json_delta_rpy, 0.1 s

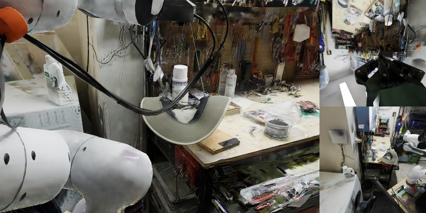R 438 6 529, 96 8 -28, -7 100 4, 9. Camera -291 -325 504, 80 47 -37, 51 -86 0

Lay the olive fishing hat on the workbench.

{"arm": {"position": {"x": 5.8, "y": -10.6, "z": -2.1}, "rotation": {"roll": -0.2, "pitch": -0.9, "yaw": -3.3}, "grip": 0.00}}
